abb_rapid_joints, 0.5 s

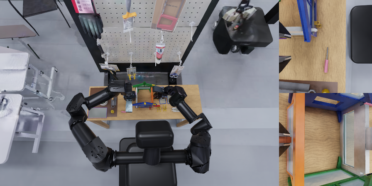R joints -28 -28 43 -84 14 28 67, 445 -97 103, 0 52 -85, 100 -2 -1, 11. L joints -68 41 -85 -101 -25 -29 -82, 389 111 230, 0 1 -100, 0 100 1, 33. Camera 63 48 1354, 32 -1 -95, -3 -100 0
T_ROB_R: MoveAbsJ [-27.7,-27.6,43.3,-84.4,14.1,27.7,66.9], vmax, fine, tool0;
T_ROB_R: g_MoveTo 11.1;
T_ROB_L: MoveAbsJ [-67.9,41.2,-84.8,-100.8,-24.9,-28.8,-81.7], vmax, fine, tool0;
T_ROB_L: g_MoveTo 33.3;

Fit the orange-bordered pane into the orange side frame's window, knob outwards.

T_ROB_R: MoveAbsJ [-27.0,-27.7,41.9,-85.3,13.1,26.9,66.8], vmax, fine, tool0;
T_ROB_R: g_MoveTo 0.0;
T_ROB_L: g_MoveTo 34.1;
